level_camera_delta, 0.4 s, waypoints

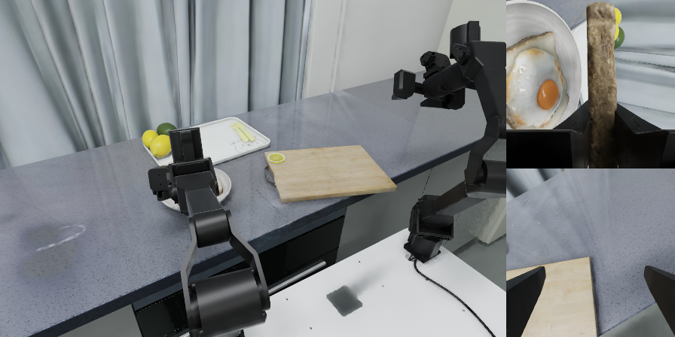R 421 327 825, -22 65 73, 97 24 7, 85. L -154 431 655, -23 39 89, -9 -92 38, 11. Camera 545, 0 55 83, 100 0 0

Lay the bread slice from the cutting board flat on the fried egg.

R500500500501500500500 L499535499500500500499
